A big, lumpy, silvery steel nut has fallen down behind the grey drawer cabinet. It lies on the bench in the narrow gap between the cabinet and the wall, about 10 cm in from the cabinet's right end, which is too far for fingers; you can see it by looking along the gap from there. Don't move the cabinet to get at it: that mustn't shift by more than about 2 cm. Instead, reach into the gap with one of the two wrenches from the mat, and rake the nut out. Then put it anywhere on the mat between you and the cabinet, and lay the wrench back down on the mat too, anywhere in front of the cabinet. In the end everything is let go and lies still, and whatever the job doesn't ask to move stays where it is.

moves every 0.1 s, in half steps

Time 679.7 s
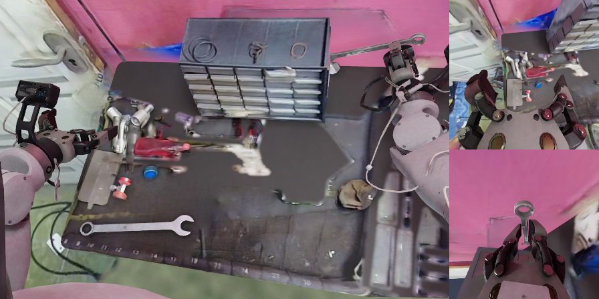C563 R553687395501516599543589485013e554628271 L400668352520561577597499476121e378662231

R460514521498498490490
R474514514494498483490
R479512509494498481490
R501500504497498486490
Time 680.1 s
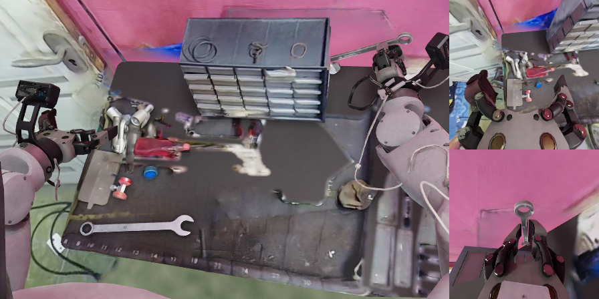C563 R549690397503519598551584483013e550629274 L400668352520561577597499476121e378662231

R514496499501498494490
R518496498
R520500498
R516502497
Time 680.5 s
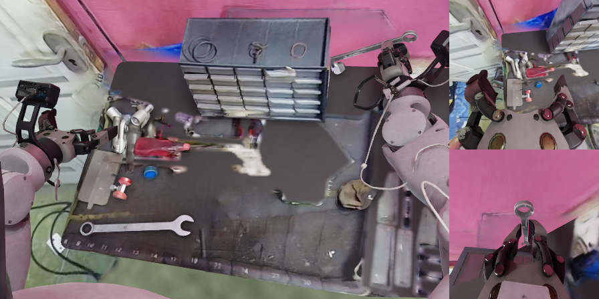C563 R552689397502518598553583483013e550628274 L400668352520561577597499476121e378662231

R516502497
R516502497502498498490
R516502497
R516504497
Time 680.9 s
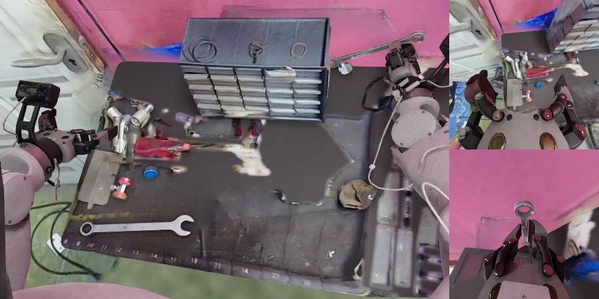C563 R555689397502517598554583484013e551629273 L400668352520561577597499476121e378662231

R504502499
hold
hold
hold
R493500504502496500490
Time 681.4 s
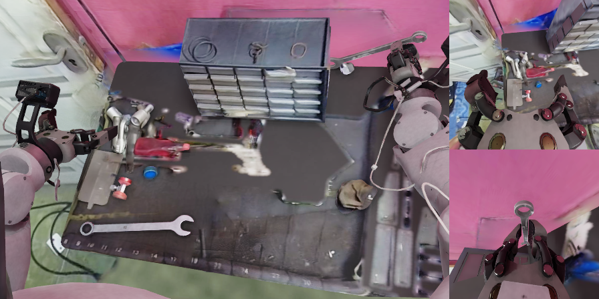C563 R556689397501517599555582485013e550629273 L400668352520561577597499476121e378662231

R488502509506492499490
R488500513505492497490
R491500516503494495490
R502498510502498498490
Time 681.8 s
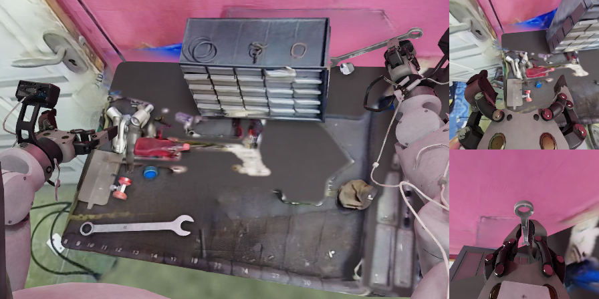C563 R555689399497514599557582490013e546632275 L400668352520561577597499476121e378662231

R511500504500502500490
R529502492496506501490
R544502486496508501490
R556498485498508500490
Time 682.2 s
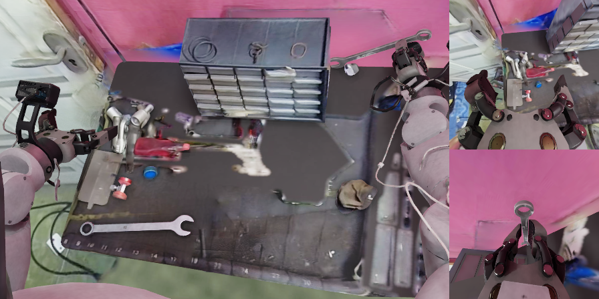C563 R559690398500516599556582487013e547631275 L400668352520561577597499476121e378662231

R557496487498506498490
R535498492
R530500487502504502490
R525502484
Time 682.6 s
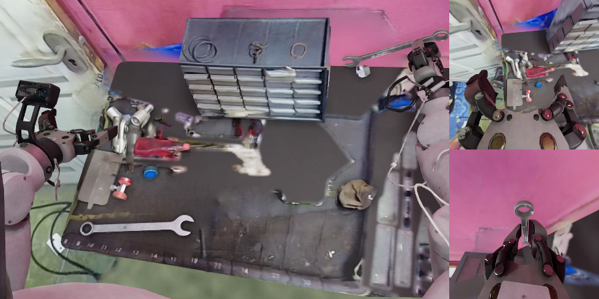C563 R567689395503516599555582485013e549631273 L400668352520561577597499476121e378662231

R527506482
R522504487500502502490
R516504488
R512504487502502502490
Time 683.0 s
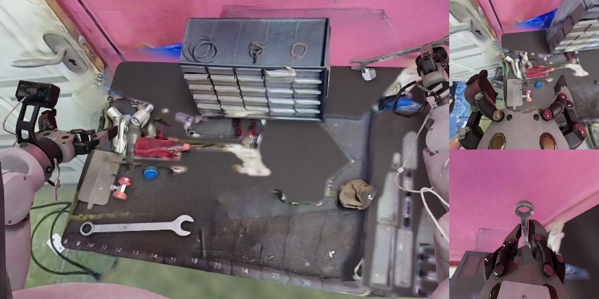C563 R570690393504515599554583485013e550632272 L400668352520561577597499476121e378662231

R512504487503502503490
R510506488
R512506487503500503490
R512504489
